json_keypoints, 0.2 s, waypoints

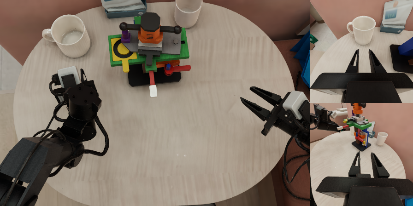R 359 -208 175, 65 73 -20, 75 -67 -1, 27. L 469 212 92, 89 18 -42, 20 -98 0, 28. Camera 159 26 910, 26 -1 -97, -6 -100 0
{"right": {"points": [281.1, -295.6, 199.5, 341.8, -192.2, 175.6, 376.8, -223.4, 175.2]}, "left": {"points": [361.9, 190.4, 142.1, 473.4, 188.4, 91.8, 464.0, 235.2, 91.6]}}

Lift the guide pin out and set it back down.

{"right": {"points": [280.5, -295.5, 200.1, 341.0, -191.9, 175.9, 376.4, -223.5, 175.5]}, "left": {"points": [358.6, 188.9, 143.0, 470.3, 186.6, 92.9, 460.5, 234.2, 92.5]}}
